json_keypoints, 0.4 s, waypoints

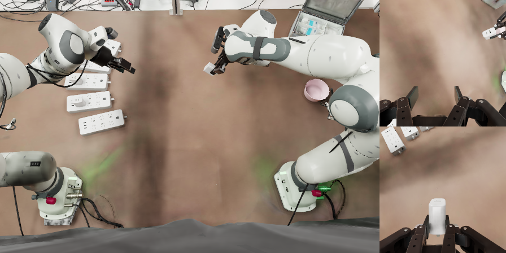R 459 -169 207, -1 43 -90, 94 -30 -16, 28. L 423 203 267, 1 -57 -82, -40 -76 52, 68. Camera -169 -28 1210, 34 -2 -94, -3 -100 1
{"right": {"points": [460.6, -220.6, 315.4, 436.2, -161.7, 210.9, 481.8, -176.2, 203.3]}, "left": {"points": [421.4, 271.6, 366.1, 405.1, 170.1, 290.2, 440.4, 236.6, 244.7]}}

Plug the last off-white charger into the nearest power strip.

{"right": {"points": [449.4, -131.3, 332.2, 437.9, -62.2, 234.2, 457.8, -63.8, 232.8]}, "left": {"points": [436.4, 182.5, 377.8, 433.6, 64.9, 327.6, 441.1, 125.1, 263.7]}}
